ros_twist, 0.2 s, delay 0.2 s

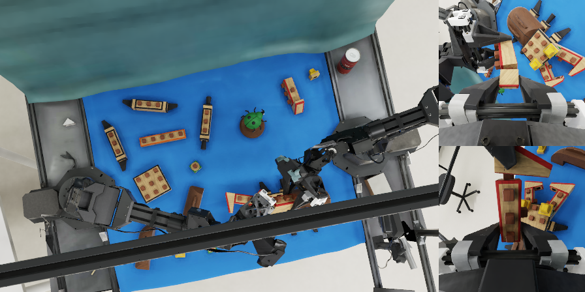R -146 -166 215, -55 49 -68, 84 32 -44, 31. L -149 -79 282, 27 -57 -78, -52 59 -62, 31. Camera -193 47 1399, 20 -3 -98, -18 -98 0

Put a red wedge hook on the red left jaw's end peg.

right_twist: {linear: {x: -0.004, y: -0.001, z: -0.004}, angular: {x: 0.00, y: 0.00, z: 0.00}}
right_gripper: {position: 0.000}
left_twist: {linear: {x: 0.001, y: -0.006, z: -0.002}, angular: {x: -0.03, y: -0.08, z: 0.15}}
left_gripper: {position: 0.000}
